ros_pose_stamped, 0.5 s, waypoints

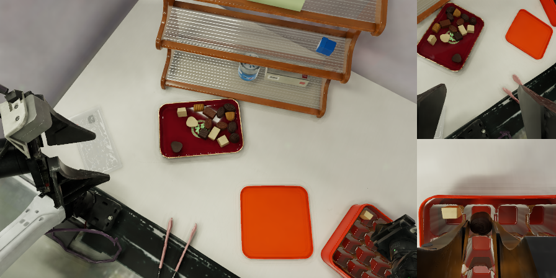R 338 -401 66, 70 -11 -70, -17 -99 -1, 26. L 135 213 319, 70 -56 -44, -51 -83 24, 86. Camera 150 -2 761, 23 14 -96, 51 -86 0
right_pose: {position: {x: 0.3384, y: -0.4006, z: 0.0660}, orientation: {x: 0.920, y: -0.078, z: 0.383, w: 0.029}}
right_gripper: {position: 0.0262}
left_pose: {position: {x: 0.1346, y: 0.2128, z: 0.3187}, orientation: {x: 0.832, y: -0.168, z: 0.472, w: 0.239}}
left_gripper: {position: 0.0862}

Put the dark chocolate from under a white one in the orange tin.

right_pose: {position: {x: 0.3431, y: -0.3988, z: 0.0620}, orientation: {x: 0.918, y: -0.074, z: 0.388, w: 0.029}}
right_gripper: {position: 0.0196}
left_pose: {position: {x: 0.1343, y: 0.2122, z: 0.3186}, orientation: {x: 0.834, y: -0.167, z: 0.471, w: 0.236}}
